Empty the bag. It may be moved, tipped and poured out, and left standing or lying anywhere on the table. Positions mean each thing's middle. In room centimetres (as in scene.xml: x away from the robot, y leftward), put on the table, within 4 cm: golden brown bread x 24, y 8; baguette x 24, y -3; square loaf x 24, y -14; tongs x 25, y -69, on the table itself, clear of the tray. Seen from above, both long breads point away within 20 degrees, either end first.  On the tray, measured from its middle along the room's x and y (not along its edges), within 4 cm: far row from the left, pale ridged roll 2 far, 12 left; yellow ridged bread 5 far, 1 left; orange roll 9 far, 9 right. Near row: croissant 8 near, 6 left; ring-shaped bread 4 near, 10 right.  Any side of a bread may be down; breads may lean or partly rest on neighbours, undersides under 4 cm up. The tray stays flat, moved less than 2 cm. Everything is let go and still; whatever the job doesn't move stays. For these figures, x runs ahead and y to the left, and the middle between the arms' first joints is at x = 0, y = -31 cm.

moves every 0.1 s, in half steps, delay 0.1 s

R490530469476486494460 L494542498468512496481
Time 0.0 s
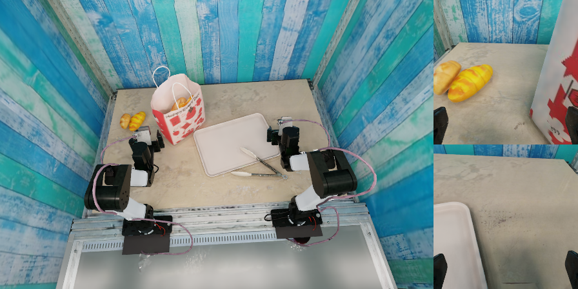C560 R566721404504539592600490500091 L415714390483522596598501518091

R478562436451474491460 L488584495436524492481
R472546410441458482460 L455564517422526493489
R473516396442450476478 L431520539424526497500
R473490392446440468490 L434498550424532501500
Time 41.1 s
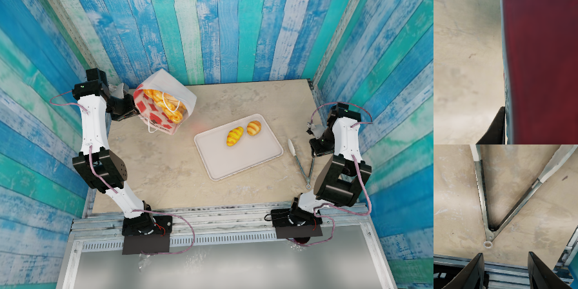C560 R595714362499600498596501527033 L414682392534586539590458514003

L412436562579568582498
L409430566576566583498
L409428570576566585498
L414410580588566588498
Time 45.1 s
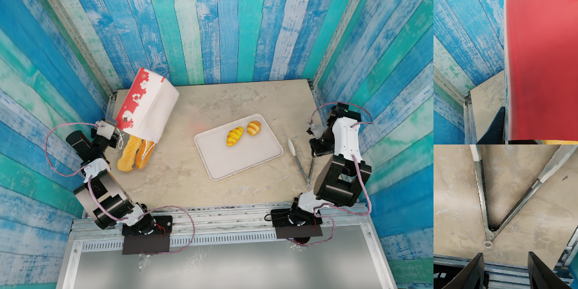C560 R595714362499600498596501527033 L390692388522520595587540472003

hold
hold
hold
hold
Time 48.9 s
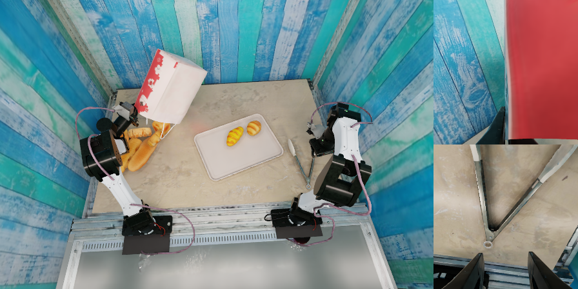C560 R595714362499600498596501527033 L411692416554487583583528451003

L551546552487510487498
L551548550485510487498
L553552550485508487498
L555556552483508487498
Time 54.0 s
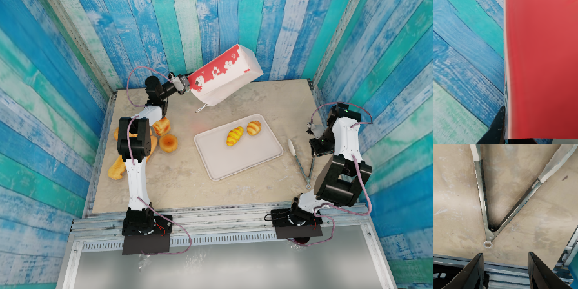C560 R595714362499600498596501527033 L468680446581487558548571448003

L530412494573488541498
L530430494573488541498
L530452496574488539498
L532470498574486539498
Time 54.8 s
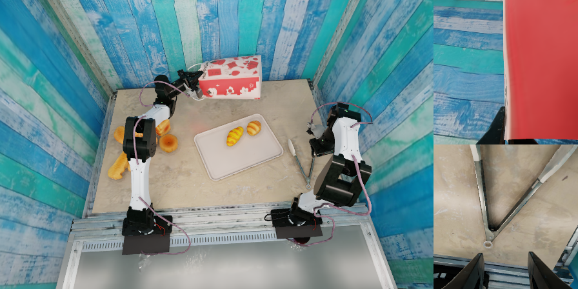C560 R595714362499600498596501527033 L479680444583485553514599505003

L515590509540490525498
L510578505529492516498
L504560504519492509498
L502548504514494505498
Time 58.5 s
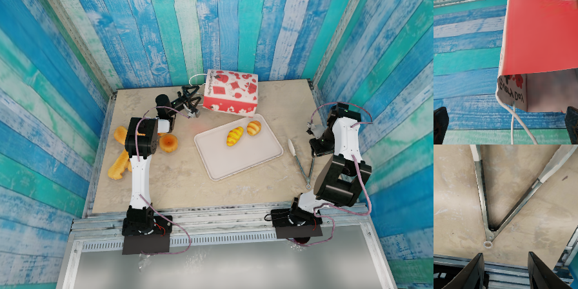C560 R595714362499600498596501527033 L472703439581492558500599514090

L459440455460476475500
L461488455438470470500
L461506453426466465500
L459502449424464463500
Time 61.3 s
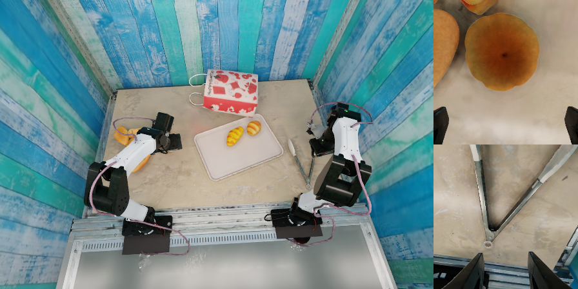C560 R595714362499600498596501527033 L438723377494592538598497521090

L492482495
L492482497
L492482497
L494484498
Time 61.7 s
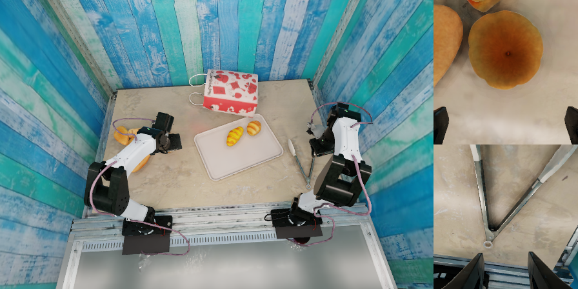C560 R595714362499600498596501527033 L437723376493592538597498523090

L496488498
L498490498
L500490500
L502490502
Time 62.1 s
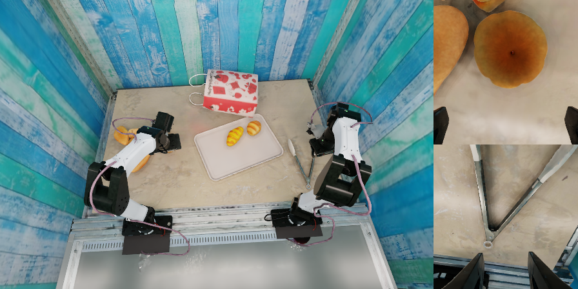C560 R595714362499600498596501527033 L437722376491593537597500524090

L502490502
L502492502
L502494502
hold
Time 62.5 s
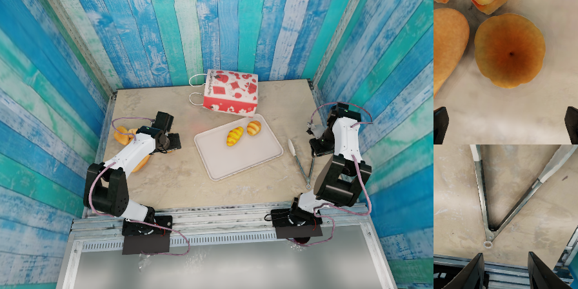C560 R595714362499600498596501527033 L437721376491592538597499524090

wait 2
L505516520504500498500
L507530539510500497500
L505554546508500497500
L501582544
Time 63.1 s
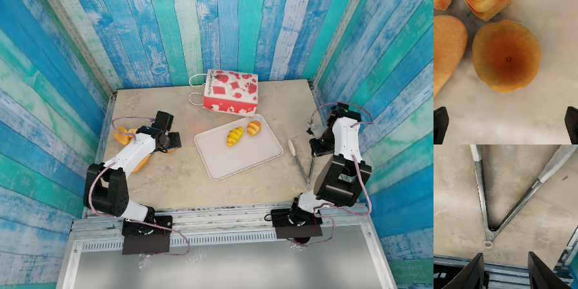C560 R595714362499600498596501527033 L437721379492591541597498524090

L496598532496500500500
L493598522494500500500
L487588515494500500500
L483584509492500499500
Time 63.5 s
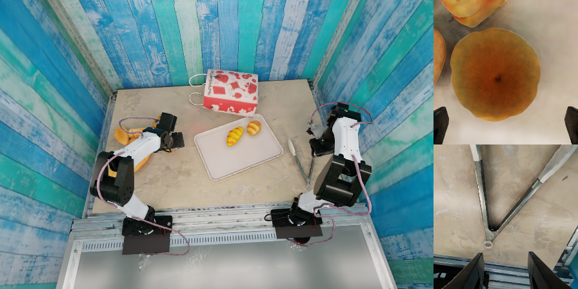C560 R595714362499600498596501527033 L438730384492591541597498523090

L488568501492500499500
L492554497492500499500
L494542494494500498500
L493538491494500498500
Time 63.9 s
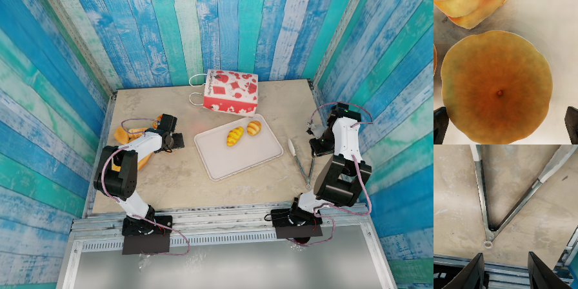C560 R595714362499600498596501527033 L437735386491591541597499523090

L493540489492500499500
L493540487492500499500
L495536488492500497500
L497526490494500498500
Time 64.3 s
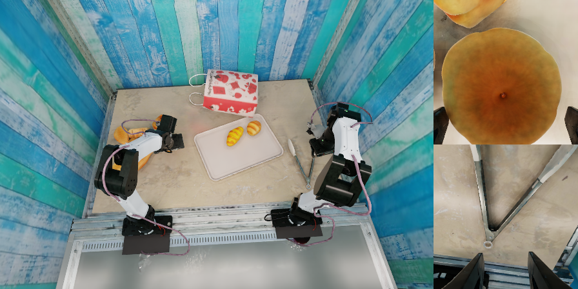C560 R595714362499600498596501527033 L436737385491591540597500524090

L500510498
hold
hold
hold
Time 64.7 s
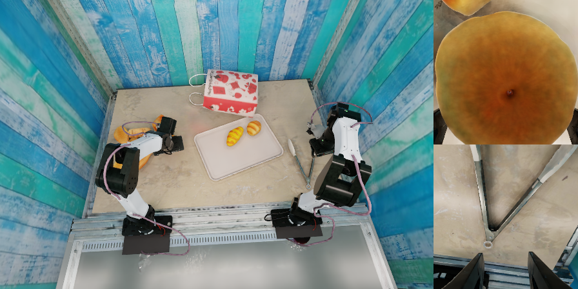C560 R595714362499600498596501527033 L436740384491592538597499524090

hold
hold
L500498500500500500460
L500498500500500500460
L500500500500500500460
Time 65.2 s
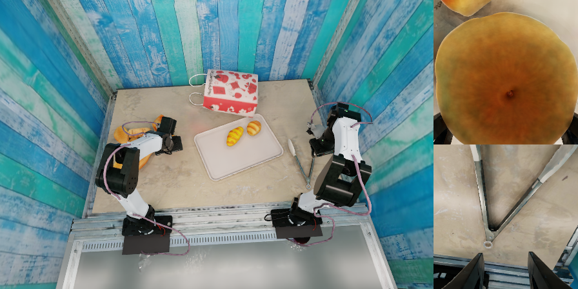C560 R595714362499600498596501527033 L436740384492592539597499524076

L500500500500500500460
L500498498500500500460
L500500498500500500460
L500500500
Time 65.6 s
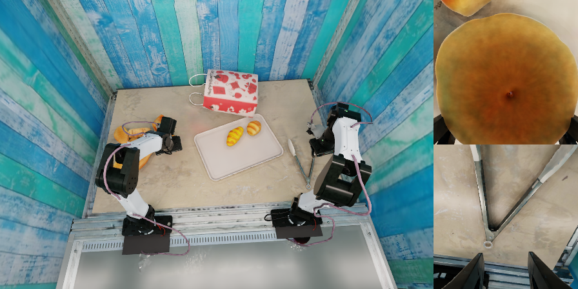C560 R595714362499600498596501527033 L436740384492592538597499524073

hold
L500500498
hold
L495478480492500503490
L491458459484500505490
L504416468490502503490
L519374483502502502490
L568374499510508499490
L608396497512514497490
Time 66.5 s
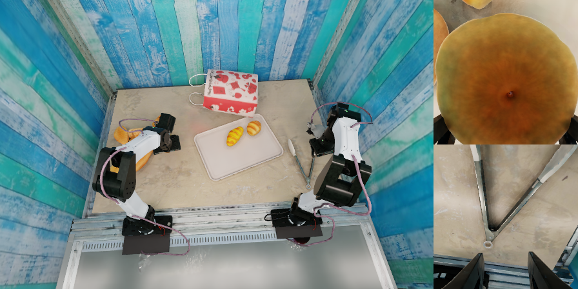C560 R595714362499600498596501527033 L437731382491593535597501522073

L639436483506518498490
L644456476504516500490
L645466484504512500490
L647474490504510500490
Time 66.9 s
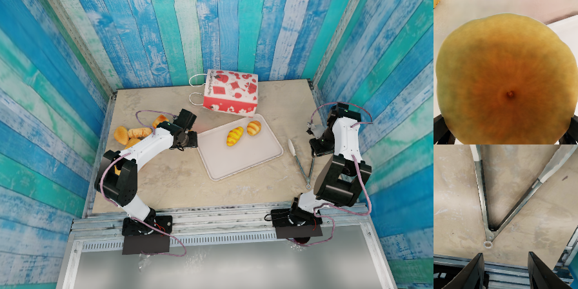C560 R595714362499600498596501527033 L461721380501592540600497506073

L647480492504510500490
L647482492506510500490
L647486490506510500490
L647490490506512500490
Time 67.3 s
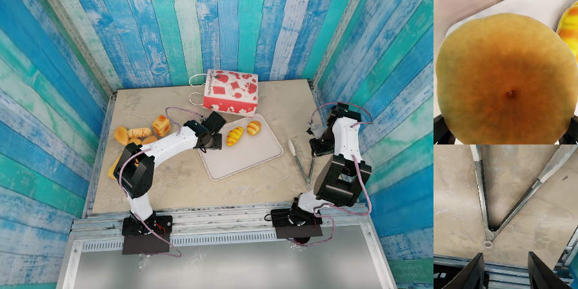C560 R595714362499600498596501527034 L488719378507591540600495494073

L645498488506512502490
L643502488504514504490
L643508486504514504490
L641512484504516504490
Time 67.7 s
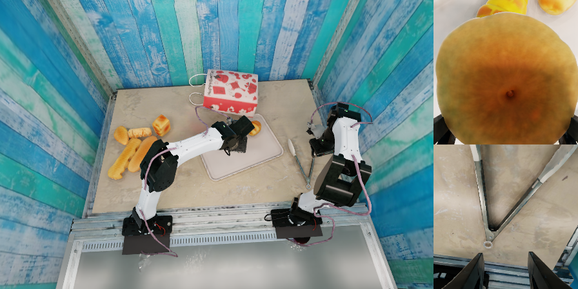C560 R595714362499600498596501527034 L515720377514590540598493482073

L633526487504514504490
L625538490504512504490
L578560495499506510490
L534574496497502516490
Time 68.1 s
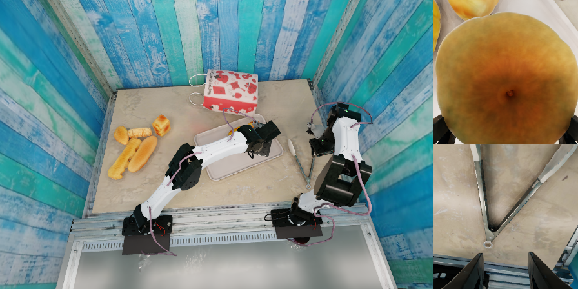C560 R595714362499600498596501527034 L540725376521589540595491472073

L498574496495498520490
L492566497495498518490
L496536502499496512490
L498512502501496508490
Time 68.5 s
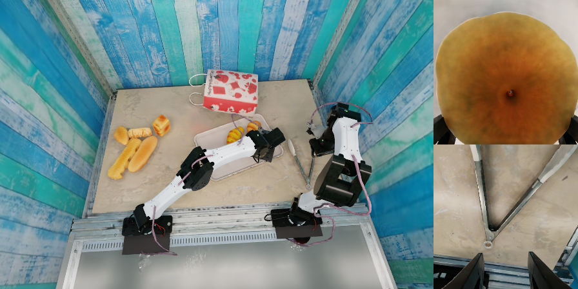C560 R595714362499600498596501527034 L542738375514592536596497471073

L498498500504498504490
L494500500504498506490
L492502497502498506490
L492502497502498506490
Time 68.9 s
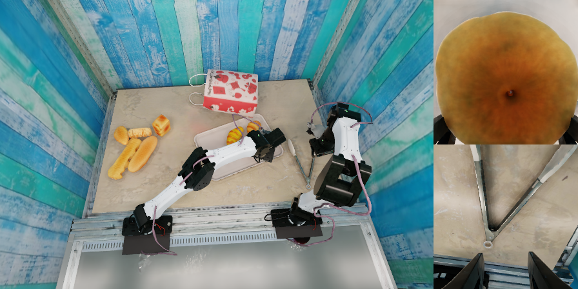C560 R595714362499600498596501527034 L543738376514592536596497471073

L494502500502496504490
L496502500
hold
hold
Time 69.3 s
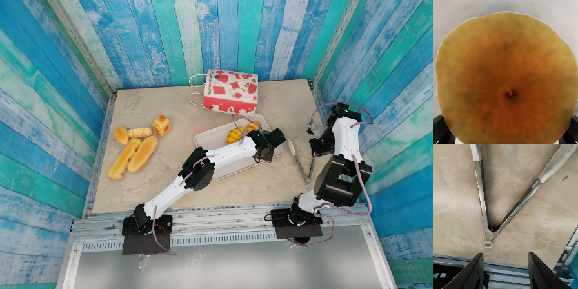C560 R595714362499600498596501527034 L542739376512592537596499471073

hold
L504500498
hold
hold
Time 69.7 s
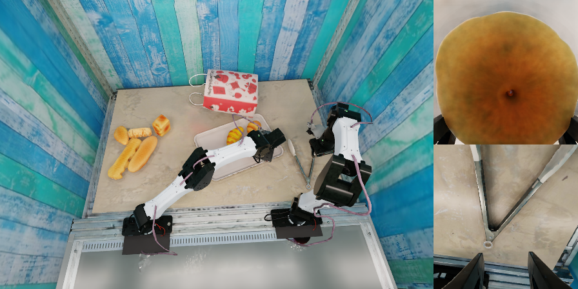C560 R595714362499600498596501527034 L542739376512592537596499472073

hold
hold
hold
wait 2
L500500500500502500519
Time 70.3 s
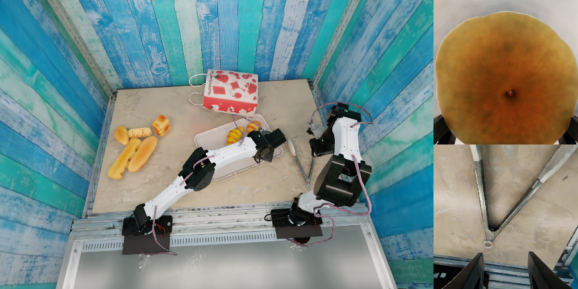C560 R595714362499600498596501527034 L542739376512592537596499472073

L500500500500502500519
L498500500500500502517
hold
hold
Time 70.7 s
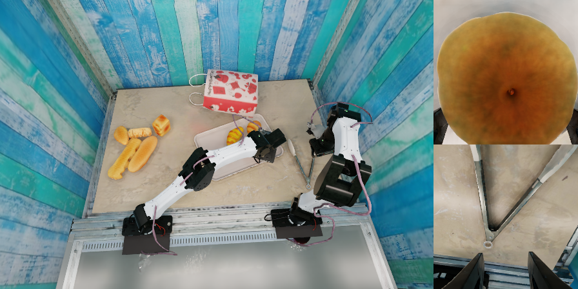C560 R595714362499600498596501527034 L542739376512592537596499472090

hold
hold
hold
hold
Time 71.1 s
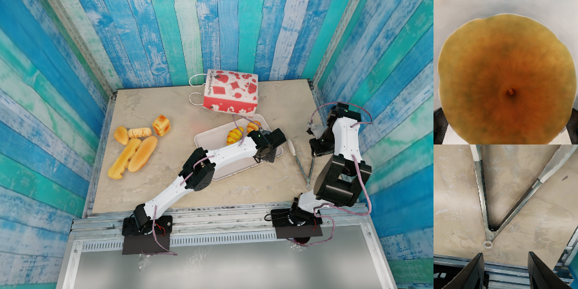C560 R595714362499600498596501527034 L542738376512592537596499472090

L497476492
L491450481502502498500
L490412477503502492500
L486374475503504484500
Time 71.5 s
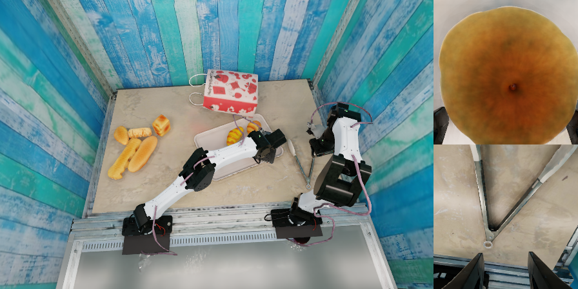C560 R595714362499600498596501527034 L541739375510593536596501472090

L446358492501506484500
L409362510497508486500
L374390525492512493500
L350420550490514499500
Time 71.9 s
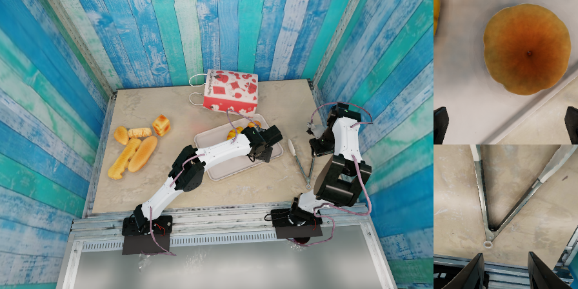C560 R595714362499600498596501527034 L532725371511593535595500469090

L342440555488516501500
L346446548486520501500
L353444538488524499500
L355442532488526499500
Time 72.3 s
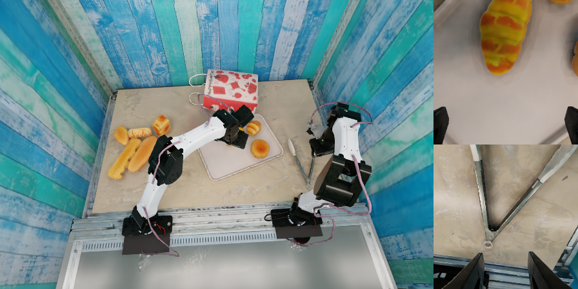C560 R595714362499600498596501527034 L506719383507595529595503468090

L350448528486528501500
L350454528486528501500
L346464524486528503500
L346468520484528503500
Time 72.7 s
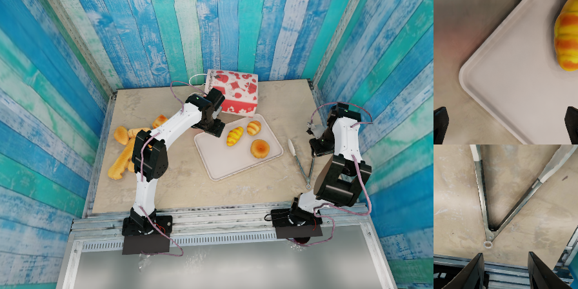C560 R595714362499600498596501527034 L481715393505597523592505462090

L348470518484530501500
L352468522486530501500
L358470528488530499500
L362482531486530499500
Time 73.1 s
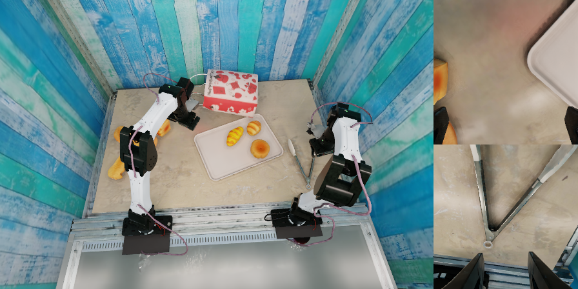C560 R595714362499600498596501527034 L454712400501599516589507455090

L370504529482528501500
L376512530482528501500
L406508524488524499500
L431500519492522495500
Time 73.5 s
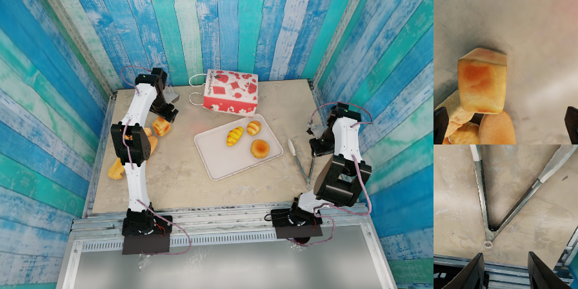C560 R595714362499600498596501527034 L431712409497599511585508448090

L466496504494518494500
L490494495496514494500
L505498486495510492500
L507498486495506492500
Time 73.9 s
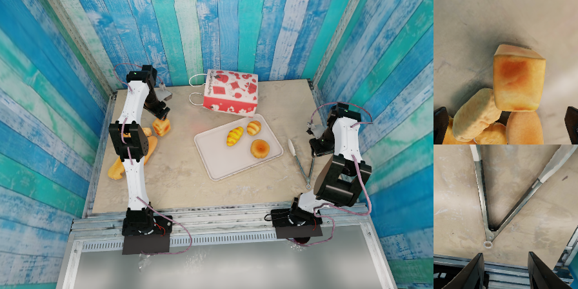C560 R595714362499600498596501527034 L424712412497599511582509443090

L507496488497504492500
L507496490497502492500
L507496492499502492500
L504496494500500494500
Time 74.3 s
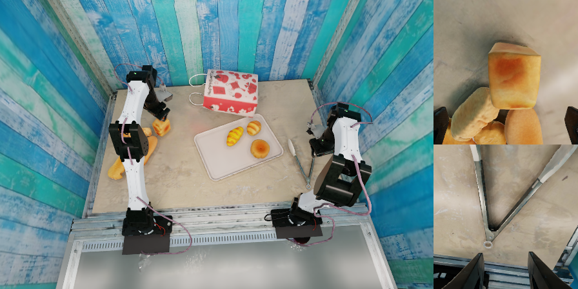C560 R595714362499600498596501527034 L424713411498600509581507441090

L500496498
L498496498
L496496498
L498496498
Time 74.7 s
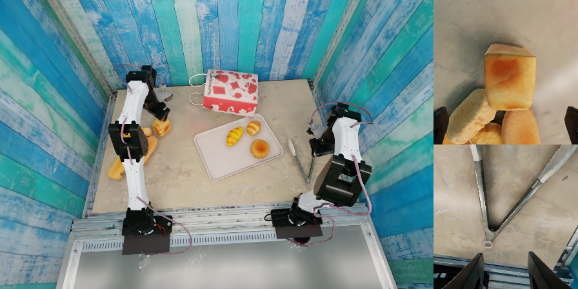C560 R595714362499600498596501527034 L425713411500600508581505441090

L498496498
L500494500
L500492502
L500490502
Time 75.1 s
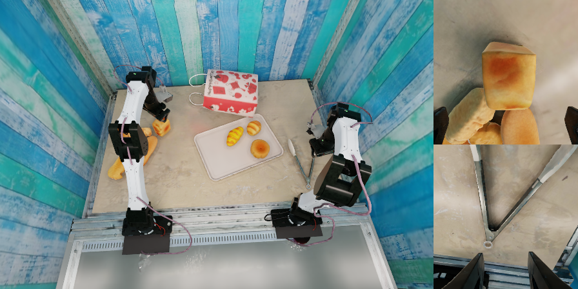C560 R595714362499600498596501527034 L425713410500600507581504441090

L500490502
L500490504
L500488504
L500490504
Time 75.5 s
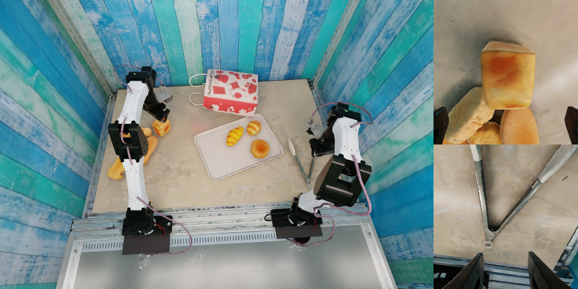C560 R595714362499600498596501527034 L425713410501600507581504441090

L500494504
hold
hold
hold
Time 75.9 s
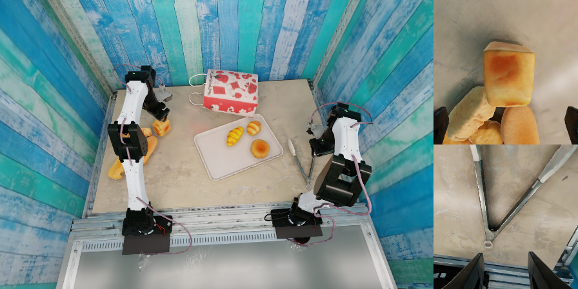C560 R595714362499600498596501527034 L425712410501600508581504441090

L499528508494504500490
L499552514490506501490
L499578516488506501493
L499606518486508501500
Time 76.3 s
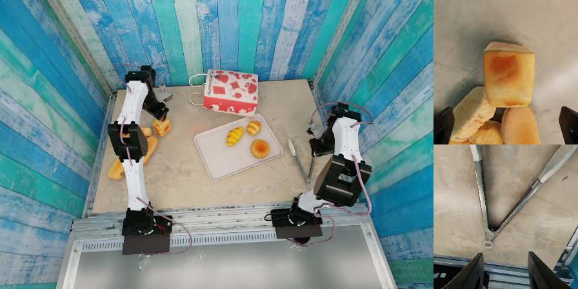C560 R595714362499600498596501527034 L425713410501600508580504441081

L497618510486506501500
L498622500484504501500
L499614492484504501500
L499604490484504501500
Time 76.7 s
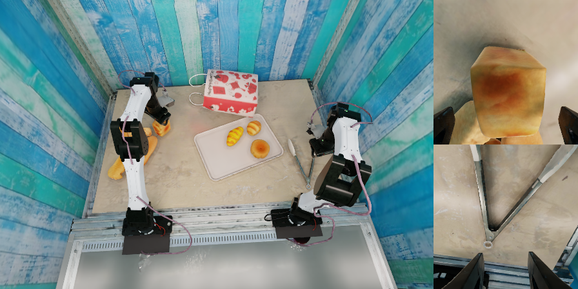C560 R595714362499600498596501527034 L425724411500600504579502439080

L499582492488504499500
L498564496490502499500
L498550498490502499500
L498544498490502499500
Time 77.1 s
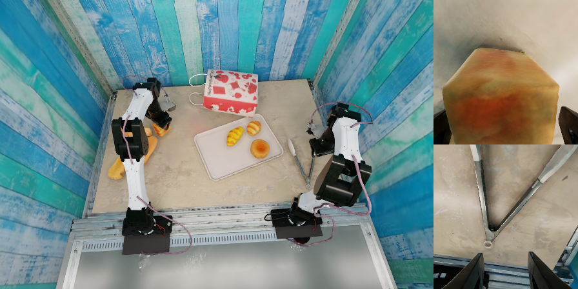C560 R595714362499600498596501527034 L425730410500600503579501439080

L498544494488502499500
L498544494488502499500
L498538496490502499500
L498522498494502500500
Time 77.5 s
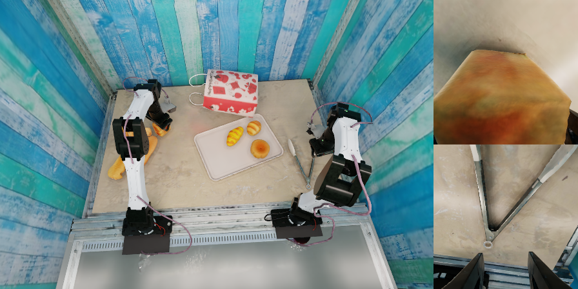C560 R595714362499600498596501527034 L425734410500600500579499439080

L500504500
L500494502
L502494502
L502494502
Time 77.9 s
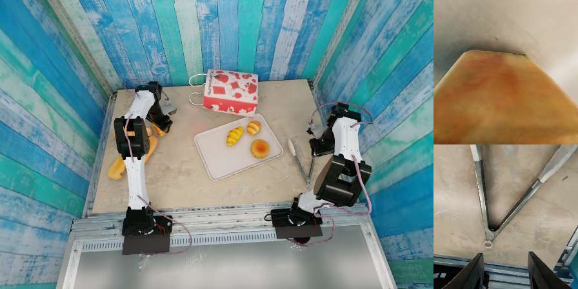C560 R595714362499600498596501527034 L424736409500600497578498438080

L502494502
L502494502
L500494502
L500494502
L500496500
L500496500
hold
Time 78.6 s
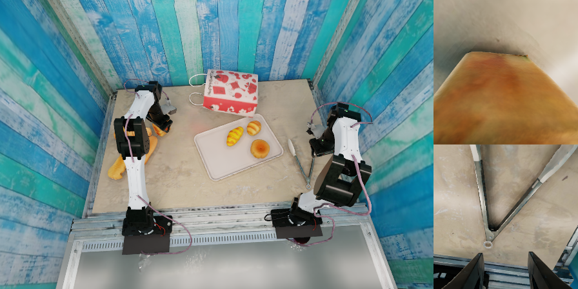C560 R595714362499600498596501527034 L424736410501600498578498438080

hold
L500498500500500500460
L500498500500500500460
L500498498500500500460
L500498498500500500460
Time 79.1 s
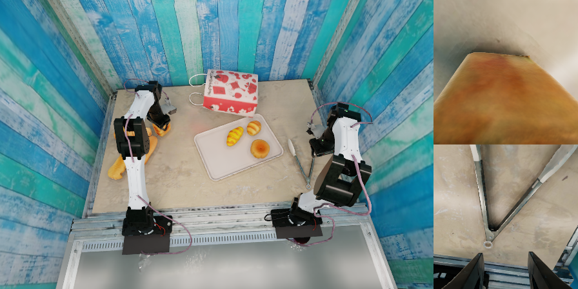C560 R595714362499600498596501527034 L424736410501600498578498438049

L500498498500500500460
L500498498500500500460
L500498498500500500460
hold
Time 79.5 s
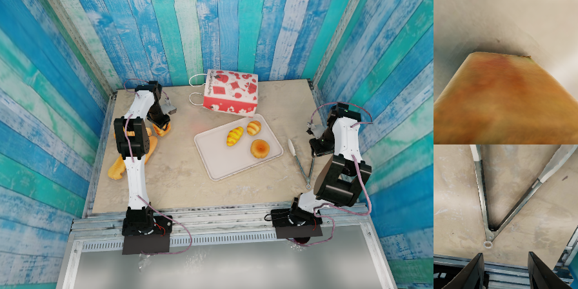C560 R595714362499600498596501527034 L424736410501600498578498438048

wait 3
L501472490
L499446480
L501404490510500501490
L500364504522498501490
L517354485524490502490
L535366454520482501490
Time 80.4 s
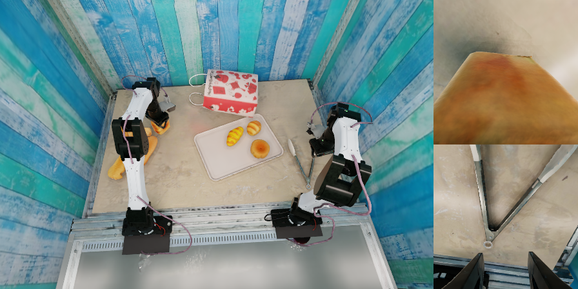C560 R595714362499600498596501527034 L424726409501600502579501438048

L559408398506470500490
L582452359492464499490
L593484348488458499490
L590494356492452499490
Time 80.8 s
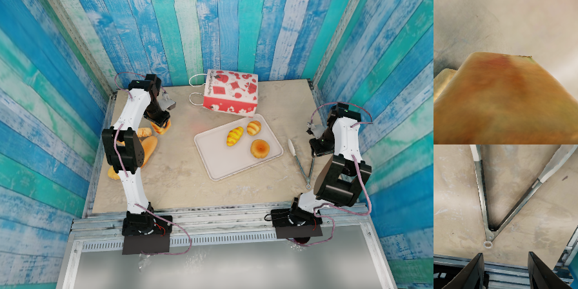C560 R595714362499600498596501527034 L433711394501600506585502447048

L583500367498446498490
L584504379504444496490
L581522397506446496490
L578540409506448494490
